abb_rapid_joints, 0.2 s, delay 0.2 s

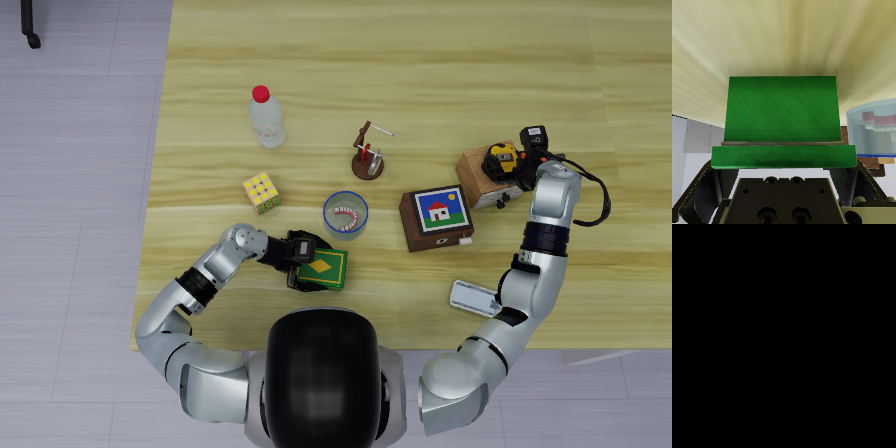R joints -60 -53 14 41 20 64 38, 419 -300 147, 70 11 -71, -17 99 -1, 79. L joints -30 42 -42 -7 -21 20 -61, 231 24 42, -7 -83 -55, 100 -8 0, 71. Camera -32 7 975, 35 0 -94, 4 -100 2
T_ROB_R: MoveAbsJ [-60.4,-53.2,14.3,40.6,19.9,63.8,38.2], vmax, fine, tool0;
T_ROB_R: g_MoveTo 79.2;
T_ROB_L: MoveAbsJ [-29.5,41.9,-41.6,-6.6,-21.2,19.6,-61.2], vmax, fine, tool0;
T_ROB_L: g_MoveTo 70.9;

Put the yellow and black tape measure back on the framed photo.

T_ROB_R: g_MoveTo 79.6;
T_ROB_L: MoveAbsJ [-30.2,42.9,-41.2,-9.2,-21.6,22.1,-61.5], vmax, fine, tool0;
T_ROB_L: g_MoveTo 55.1;
